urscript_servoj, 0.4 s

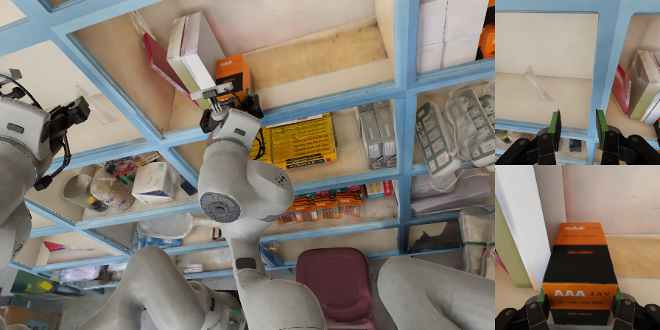R joints -19 -60 61 -142 11 171 41, 406 102 424, 96 15 -24, 15 -99 0, 68. L joints -45 -78 0 -131 52 97 -43, 254 344 627, 88 23 -41, 25 -97 0, 46. Camera -158 -197 1006, 51 34 -79, 10 -94 -33
servoj([-0.3263, -1.0524, 1.0703, -2.4764, 0.1876, 2.9826, 0.7198]) # right
rq_move(58) # right
servoj([-0.7830, -1.3632, 0.0043, -2.2821, 0.9105, 1.6940, -0.7464]) # left
rq_move(122) # left

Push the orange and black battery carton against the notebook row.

servoj([-0.4060, -1.0705, 1.1573, -2.3476, 0.1916, 2.9516, 0.7772]) # right
rq_move(175) # right
rq_move(124) # left
